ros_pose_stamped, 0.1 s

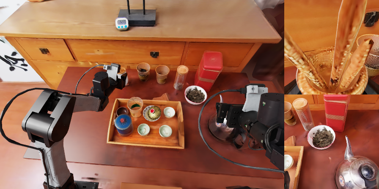R 280 -281 251, 81 0 -58, 0 -100 1, 97. L 551 170 99, 93 -28 -24, -29 -96 1, 60. Camera 13 -1 698, 56 6 -83, 6 -100 -3
right_pose: {position: {x: 0.2803, y: -0.2813, z: 0.2506}, orientation: {x: 0.890, y: 0.002, z: 0.456, w: 0.004}}
right_gripper: {position: 0.0969}
left_pose: {position: {x: 0.5506, y: 0.1701, z: 0.0986}, orientation: {x: 0.778, y: -0.112, z: 0.611, w: 0.093}}
left_gripper: {position: 0.0600}

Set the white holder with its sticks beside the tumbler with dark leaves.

right_pose: {position: {x: 0.2804, y: -0.2813, z: 0.2504}, orientation: {x: 0.890, y: 0.002, z: 0.456, w: 0.003}}
right_gripper: {position: 0.0979}
left_pose: {position: {x: 0.5686, y: 0.1640, z: 0.0910}, orientation: {x: 0.768, y: -0.100, z: 0.627, w: 0.085}}
left_gripper: {position: 0.0556}
